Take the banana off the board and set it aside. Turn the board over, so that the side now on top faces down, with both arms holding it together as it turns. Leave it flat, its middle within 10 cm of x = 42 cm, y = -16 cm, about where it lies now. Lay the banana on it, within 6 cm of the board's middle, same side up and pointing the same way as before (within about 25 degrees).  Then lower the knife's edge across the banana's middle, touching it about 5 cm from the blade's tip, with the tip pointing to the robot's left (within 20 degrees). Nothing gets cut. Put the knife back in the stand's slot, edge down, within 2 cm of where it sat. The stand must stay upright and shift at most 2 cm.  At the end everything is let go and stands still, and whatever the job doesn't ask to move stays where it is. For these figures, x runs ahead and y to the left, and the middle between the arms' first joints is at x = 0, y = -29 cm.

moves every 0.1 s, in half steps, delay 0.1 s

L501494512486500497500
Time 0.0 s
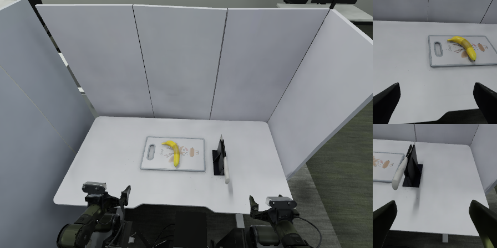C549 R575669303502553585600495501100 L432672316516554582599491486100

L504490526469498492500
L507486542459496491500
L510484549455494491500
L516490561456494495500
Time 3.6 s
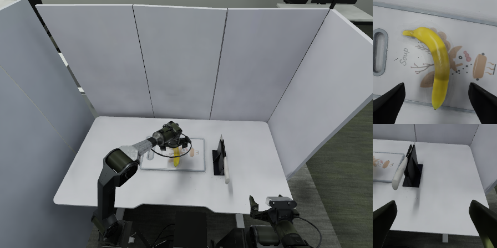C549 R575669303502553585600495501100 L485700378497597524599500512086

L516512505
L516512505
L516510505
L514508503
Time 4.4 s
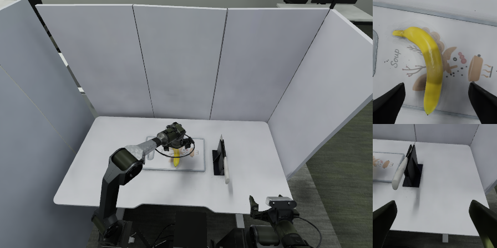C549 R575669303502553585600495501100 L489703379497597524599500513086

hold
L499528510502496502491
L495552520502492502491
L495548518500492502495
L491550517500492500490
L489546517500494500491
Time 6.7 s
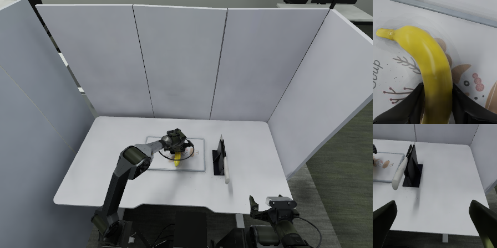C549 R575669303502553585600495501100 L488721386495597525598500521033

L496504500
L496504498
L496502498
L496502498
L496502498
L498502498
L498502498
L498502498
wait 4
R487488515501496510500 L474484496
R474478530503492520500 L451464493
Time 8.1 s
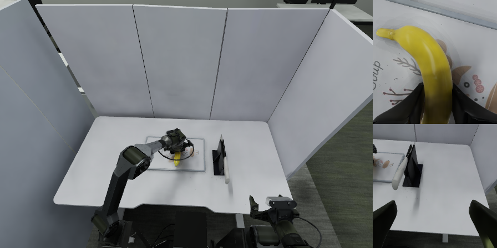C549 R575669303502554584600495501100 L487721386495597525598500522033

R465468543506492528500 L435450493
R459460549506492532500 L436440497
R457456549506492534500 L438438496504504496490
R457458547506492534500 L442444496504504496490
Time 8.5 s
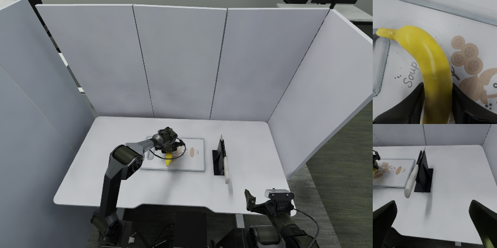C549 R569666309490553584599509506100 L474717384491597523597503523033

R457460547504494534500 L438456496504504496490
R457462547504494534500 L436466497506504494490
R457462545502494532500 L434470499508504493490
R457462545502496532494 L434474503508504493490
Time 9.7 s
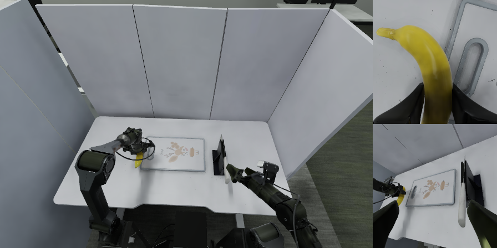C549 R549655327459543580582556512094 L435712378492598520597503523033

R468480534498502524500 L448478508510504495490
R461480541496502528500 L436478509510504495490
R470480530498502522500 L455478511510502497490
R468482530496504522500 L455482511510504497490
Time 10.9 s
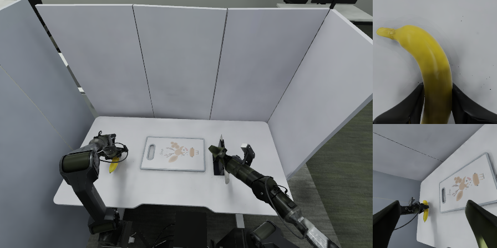C549 R529654343446536576552585496089 L402719374495598521598500522033

R470494526493506519500 L481514517508502499490
R476496522495506516500 L489502519508502499490
R477498520495506514500 L495496520508502499490
R477498520497506514500 L495496520508502501490
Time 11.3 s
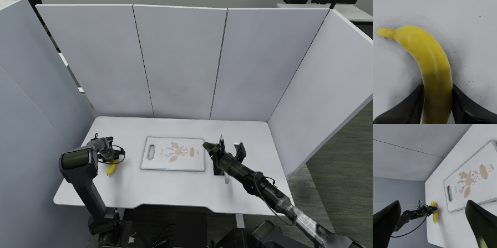C549 R523657347444537575543589488089 L398723373495598521598500522033

R479498518497506512500 L497496520508502501490
R481496517497506510500 L497494518508502501490
R483496515499506510500 L497496518508502499490
R485496515499506510500 L497496516506500500490
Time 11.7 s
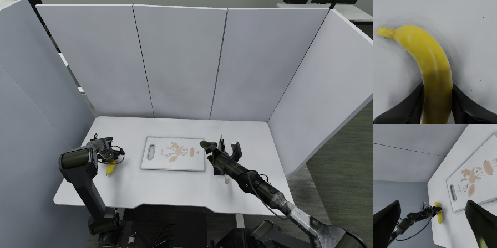C549 R520658349444536575538591484089 L397724374495597522598500521033

R485496515499506508500 L499496516
R489496513498504506500 L501498514
R493494509 L501496514
R494492506 L501496514
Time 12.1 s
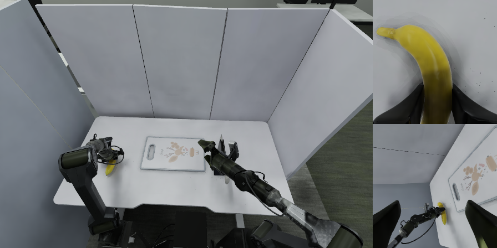C549 R518659350444535575533593481089 L397724374495597523598500521033

R496492506 L503496514504500500533
R498492506 L503496514504500500533
R498492506 L501494514504500500522
R498490506 L501492514
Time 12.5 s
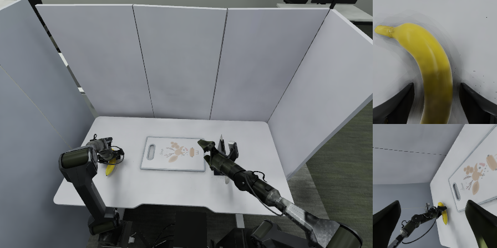C549 R517659350444535575532593480089 L397725374495597522598500521062

R498492506 L501492512
R500496504 L501494508
L500496504
L500498502
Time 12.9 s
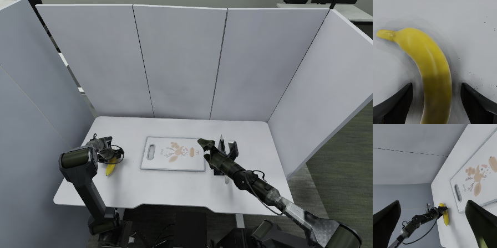C549 R517658351444534575532593482089 L397724375495597524598499522065

L500498502
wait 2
R481514509495506508495 L512470503502502500500
R461528521487510517495 L522442504504504500500
R456532523483512521500 L526434504
R451540522482516523500 L546446505504508500500
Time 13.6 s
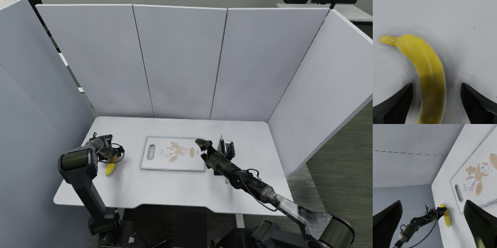C549 R514661353445535576528593477085 L398719377496596526598499520065

R447546522482518525500 L567460505504510502500
R455542519484518523500 L566472503504510502500
R457548513486518523500 L570486501504512502492
R455552511485520521500 L576498499504512502492
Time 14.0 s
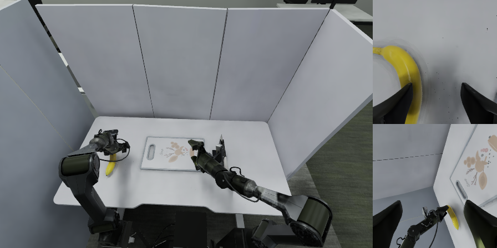C549 R505669356448536577514593466085 L408712380497595531599498515063

R455558509485522521500 L578502500504512502500
R456562505487522521494 L577504505506512502495
R460566499489524521494 L577506507508512501500
R462570497489524521500 L577508507508512501500
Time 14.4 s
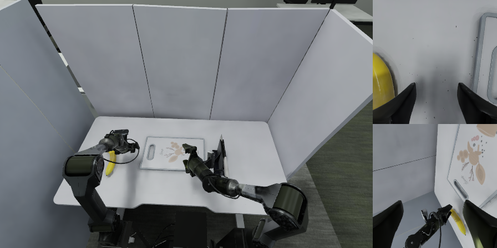C549 R497680357453537580501591458081 L422712381499594534600498508055

R476546498493518515500 L550506502506508502500
R479546491495518514500 L546514503504508502500
R481548487499518512500 L546522501504508502500
R481554485499518512500 L548526501504508502500
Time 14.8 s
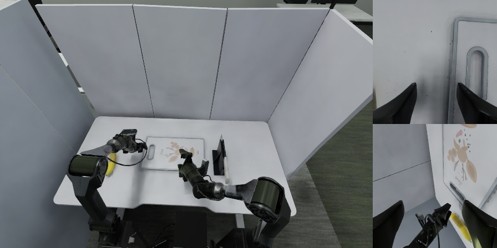C549 R493689357460537584489589456079 L432712383501592539600498502054

R485548487499516512500 L542526499502508502500
R489532491499512510500 L528522496500506502500
R495524492501510508500 L520518495
R495520490500508506500 L514516495
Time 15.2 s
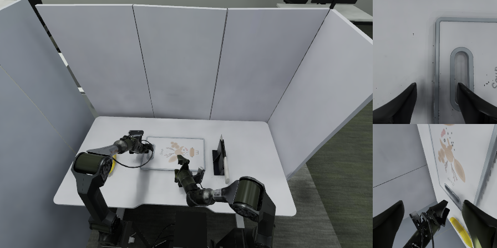C549 R490697354465535587482588457079 L439714384503591541600498498054

R497520490500506506500 L512516495498502502500
R497518490500506504500 L510514495
R497516492500506504500 L508512497500504502500
R497514492500506504500 L508512497
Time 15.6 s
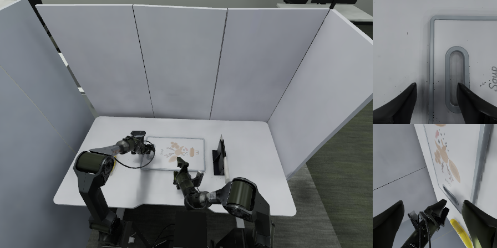C549 R489701353467534588479588458079 L441716384503591541600498497054

R499514492500506504500 L508512495
R499514492500506504500 L508512495
R500508494 L504512494
R502504498 L502510496
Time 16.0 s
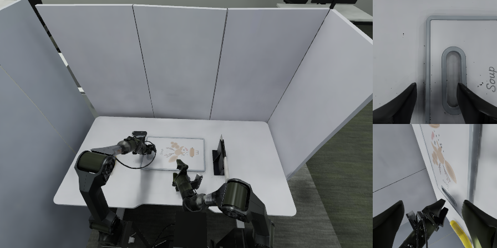C549 R488703352469533589477588459079 L442716384503591542600499496054

L500508496
L500508494
L500506496
L500506496
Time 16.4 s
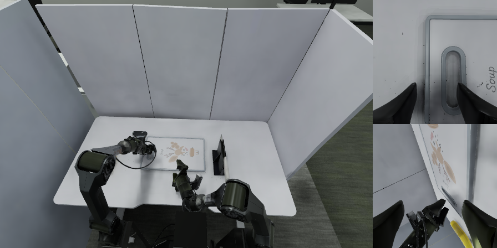C549 R488703352469533589476588459079 L442717384503591542600499496054

L500506496
L500506496
L498504496
L498502496
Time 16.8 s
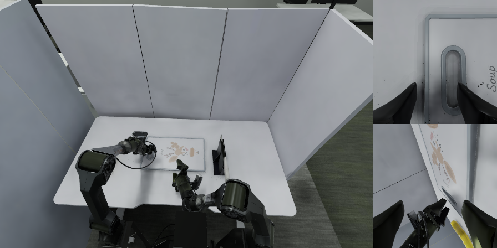C549 R488703352469533589475588459079 L443717384502591541600499496054

hold
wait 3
L498504498
L498510496
L498510496
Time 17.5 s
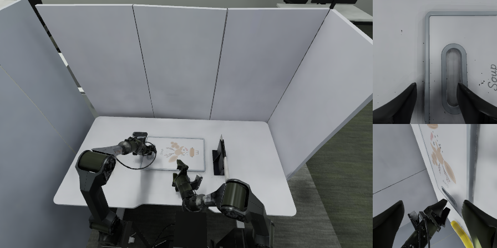C549 R488703352470533589475588459079 L442718383502591541600499496054

L496512496
L496514496
L496514496
L496514498
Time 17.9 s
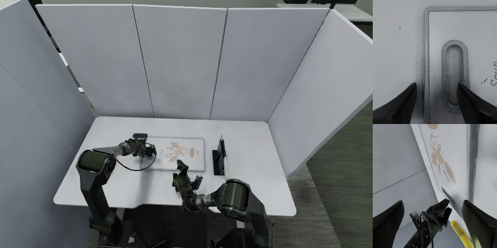C549 R488704352470533589475588459079 L442720382503591541600499495054

L496516500
L498514502
L498514502
L498516500
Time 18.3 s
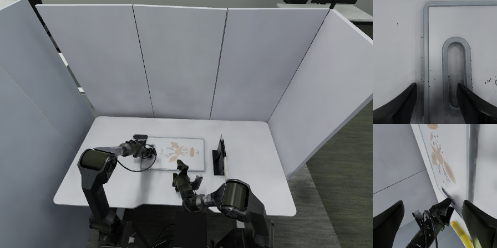C549 R488704352470533589475588459079 L442722382503591541600499495054

L496514500
L496514500
L498516500
L498514500
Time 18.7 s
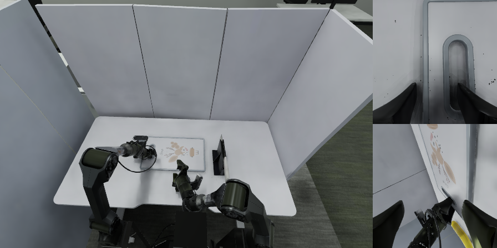C549 R488704352470533589475588459079 L442724382503591541600499495054

L498514500
L496520498
L496520496
L500500500500500500500
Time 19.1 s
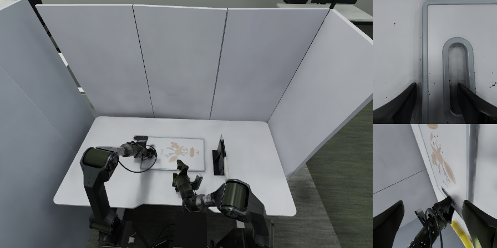C549 R488704352470533589475588459079 L442724383503590543600499495054

L500500500
hold
L498502498
L498502498500498500460
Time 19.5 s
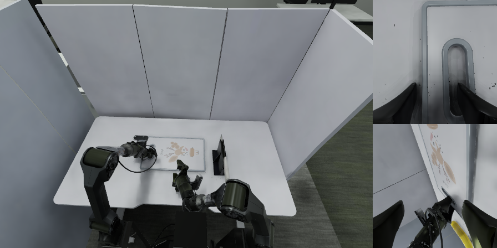C549 R488704352470533589475588459079 L442724383503590543600499494054

L498502498500498500460
L498504498498498500462
L500502498498500500465
L500502498500500500465
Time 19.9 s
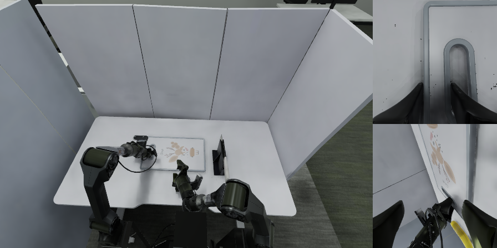C549 R488704352470533589475588459079 L442724383503590543600499495036

L500502498500500500465
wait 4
L491480491498492506490
R500498500 L483458483499484512490
L478438478499478518490
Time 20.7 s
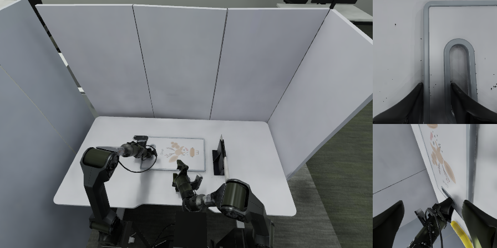C549 R488704352470533589475588459079 L442724383502590543600500496036

L474422480502478522490
L475414486502478524490
L477408490502476526490
L482404495502478528490
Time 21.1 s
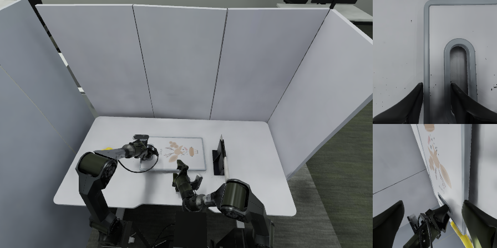C549 R489704352470533589475588459079 L442715378488591541599511505036

L486404495502478528490
R500498498 L494404498500480528490
L498404502500484530490
R495504510 L498418504502488526490
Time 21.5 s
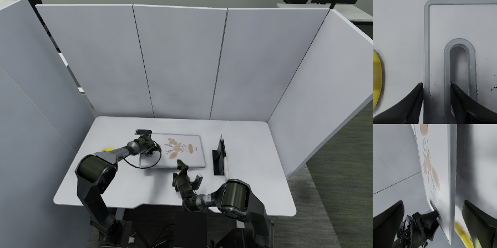C549 R488703352470533589475588459079 L443703377472588537596526512036

R492508525 L496434504501490520490
R482516549 L492456507503492512490
R475524564 L488468507503492508490
R476526554 L486476507504494506490
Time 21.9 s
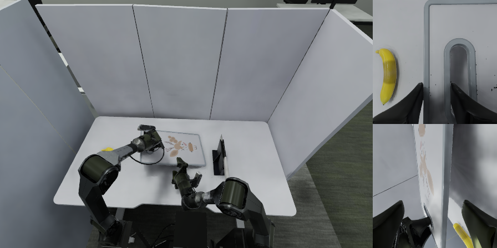C549 R488704356471532590474588460079 L444696377463586535593534514036

R477524548500496498485 L486478507504496506490
R479522542500496498485 L486480505504496504490
R479520540498496500493 L486480505504496504490
R482518533 L488482505504496504490
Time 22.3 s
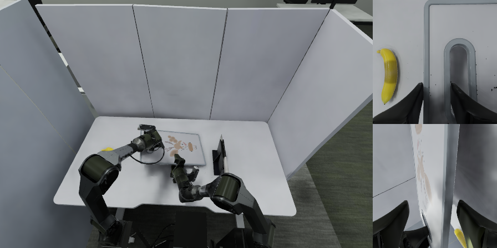C549 R485707364471532590474588460065 L444696377463586535593535514036

R486516523 L490484505504496504490
R487514519498498498485 L492488505
R489514519498498498485 L496492504
R489514519500498498492 L500496502
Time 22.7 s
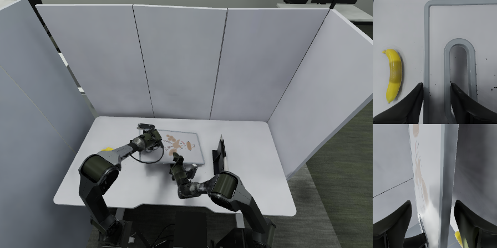C549 R483708368470532590474588460054 L443694377460584535592537516036

R489514519 L500496502
R489514519 L502496502
R489512519 L502496502
R491510515498498500460 L502498502
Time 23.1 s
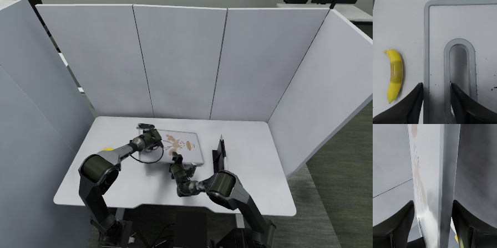C549 R483709370470532590474588460050 L443694377459584535591537516036

R493508509498496498460 L502498502
R494508504498496498465
R492512503496496500477 L504498502
R492522499490496501480 L506502500
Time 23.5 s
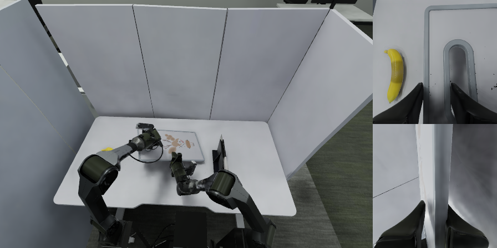C549 R483707372471528592475590465020 L442693377459584536591536518036

R492526495488496501481 L506504500
R491528493488496501482 L506504500
R491528493488496501482 L506504500
R493526492488498501490 L506504500
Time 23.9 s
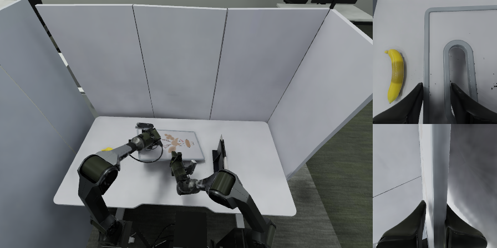C549 R483706373471527592475590465018 L442693378459584536591536519036

R493526492488498501490 L506504498
R493526492488498501490 L506504498
R493526492488498501490 L506504500
R493526490488496501490 L506504498
R493528490488496501490 L504504498
R493528490488498501490 L504502498
R493528492488498501490 L504502500
R496510496497490490490 L499508488499492486490
R500492500507484479490 L494512476498482474490
R504476502516478469490 L494516468497474462490
R506464504524476466485 L496514466497470456490
R508460503527476464489 L504512470499472454490
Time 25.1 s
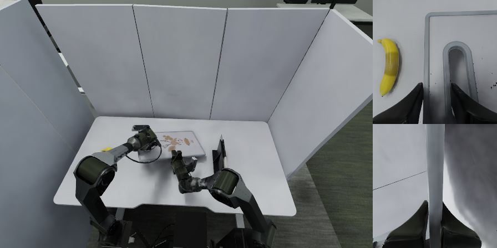C549 R483704374466526591485594468011 L440696374466589530593526527036

R513448509533478462490 L513506479505474452490
R521432517539480461490 L522496492515476451490
R524420522545480461490 L528488502521478452490
R526414526545480461490 L535482512527480454490
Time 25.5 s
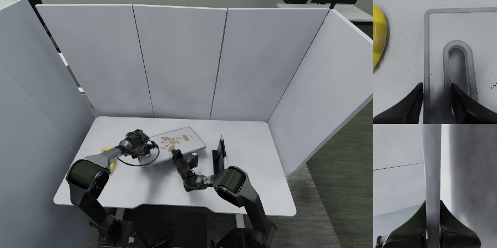C549 R484700374458526587505596474010 L441701368482595524591507541036

R526410526543482461490 L537478517529482456490
R528408526543484461490 L544474523533484458490
R530406524545484461490 L546472527535486457490
R530404524545484461490 L552472530535486457490
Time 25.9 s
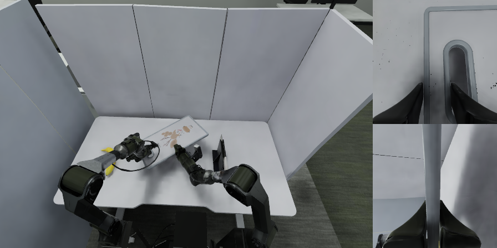C549 R487692377453523585526596488010 L447702367498595532585485550036

R532404524545484461490 L557468534537486459490
R534402524545486461490 L559466540537488459490
R532400522545486463490 L561462544537488459490
R532400522545486461490 L564460548537490459490
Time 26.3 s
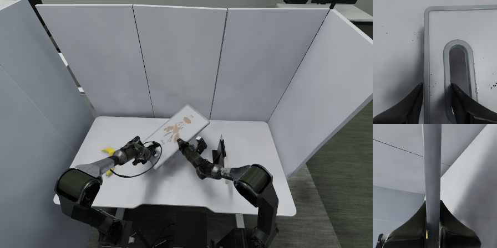C549 R492684380449523583544590503010 L455702368513589543575463555036

R530398522545486461490 L564456552539490457490
R528394522545486461490 L566454559539490457490
R528394524545488461490 L567452563541492457490
R526394524545488461490 L569448567541492459490
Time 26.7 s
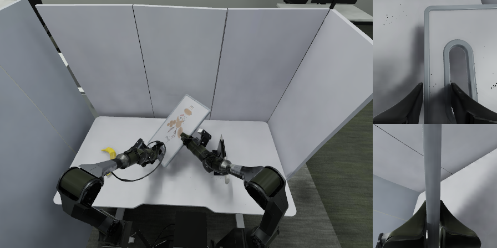C549 R497675383447523582560578517010 L466702371527580554561443554036

R524394522545488459490 L569444569541492457490
R522392521543488459490 L569440571539492457490
R519392519543490459490 L569436571539492457490
R517392519543490459490 L569432573539494457490
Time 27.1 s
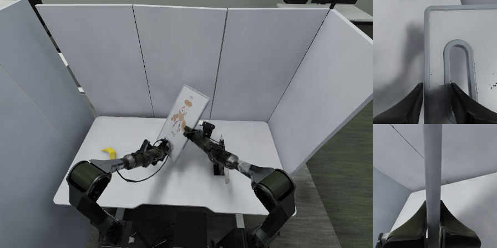C549 R502667387448526581574561528010 L477700377538566564544426550036

R515390519543490459490 L570426577541494457490
R511390517543490457490 L570422577541494455490
R509390515543488457490 L570420577541494455490
R505406508536490469490 L543428561534496469490
